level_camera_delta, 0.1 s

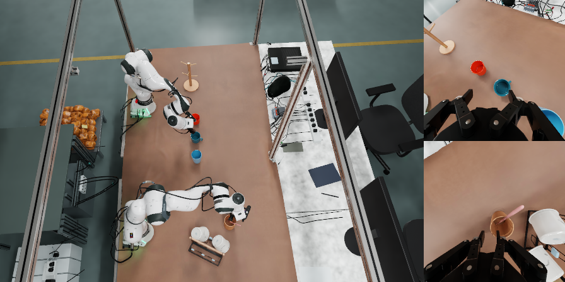R 137 2094 531, -2 100 1, -40 0 -92, 34. L -165 2072 1190, 28 88 38, 66 11 -75, 89. Camera 2271, 0 89 46, 100 0 0

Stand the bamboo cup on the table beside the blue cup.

R500503503500502499501 L502475530485499512501
